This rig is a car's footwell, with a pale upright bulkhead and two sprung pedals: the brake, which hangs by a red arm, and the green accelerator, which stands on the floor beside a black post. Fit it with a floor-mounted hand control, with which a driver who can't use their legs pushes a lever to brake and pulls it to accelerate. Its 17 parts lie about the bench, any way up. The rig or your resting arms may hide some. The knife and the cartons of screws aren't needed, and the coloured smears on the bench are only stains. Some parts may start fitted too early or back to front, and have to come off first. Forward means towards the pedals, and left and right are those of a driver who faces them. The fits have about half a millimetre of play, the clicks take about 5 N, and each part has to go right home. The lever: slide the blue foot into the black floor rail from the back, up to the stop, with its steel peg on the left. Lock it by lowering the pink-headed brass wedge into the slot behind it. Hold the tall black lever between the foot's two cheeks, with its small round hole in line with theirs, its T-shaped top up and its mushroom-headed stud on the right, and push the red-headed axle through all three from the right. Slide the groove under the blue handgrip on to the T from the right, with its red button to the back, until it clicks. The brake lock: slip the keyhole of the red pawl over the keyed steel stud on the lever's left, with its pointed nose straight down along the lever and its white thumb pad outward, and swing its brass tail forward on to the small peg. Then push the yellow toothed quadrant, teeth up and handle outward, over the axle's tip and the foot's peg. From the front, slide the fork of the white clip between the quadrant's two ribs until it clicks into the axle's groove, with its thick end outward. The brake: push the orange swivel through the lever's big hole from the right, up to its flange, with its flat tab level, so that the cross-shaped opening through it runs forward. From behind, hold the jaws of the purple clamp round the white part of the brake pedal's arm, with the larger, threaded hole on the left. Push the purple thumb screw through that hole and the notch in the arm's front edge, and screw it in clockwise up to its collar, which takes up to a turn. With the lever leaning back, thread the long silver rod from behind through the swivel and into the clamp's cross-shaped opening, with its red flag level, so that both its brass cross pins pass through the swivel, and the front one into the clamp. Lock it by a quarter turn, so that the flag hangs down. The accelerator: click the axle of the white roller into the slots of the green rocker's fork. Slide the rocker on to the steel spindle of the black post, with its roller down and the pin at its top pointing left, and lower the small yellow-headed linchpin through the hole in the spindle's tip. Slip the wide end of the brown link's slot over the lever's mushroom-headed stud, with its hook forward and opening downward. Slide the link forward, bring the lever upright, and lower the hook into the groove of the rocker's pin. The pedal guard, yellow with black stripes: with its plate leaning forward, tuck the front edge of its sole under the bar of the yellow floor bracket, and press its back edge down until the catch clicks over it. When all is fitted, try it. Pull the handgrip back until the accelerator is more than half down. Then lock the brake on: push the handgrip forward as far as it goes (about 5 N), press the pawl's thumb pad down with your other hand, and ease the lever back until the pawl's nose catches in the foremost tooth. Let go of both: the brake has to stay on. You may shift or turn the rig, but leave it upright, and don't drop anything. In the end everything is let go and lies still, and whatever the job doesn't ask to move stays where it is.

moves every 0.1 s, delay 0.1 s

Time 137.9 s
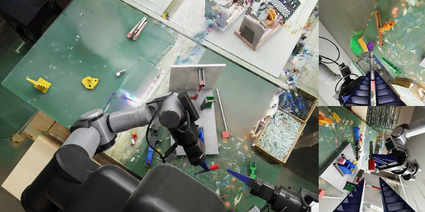C574 R558732258414528544468405497032e583697171 L542738258544562435499572569010e447710290

hold
hold
hold
hold
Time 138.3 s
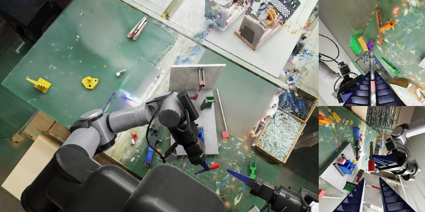C574 R558732258414528544468405497032e583697171 L542738258544562435499573568010e447710290

hold
R492502504499500501500
R486505507
R488503505499500501500
R490502504
R491503505
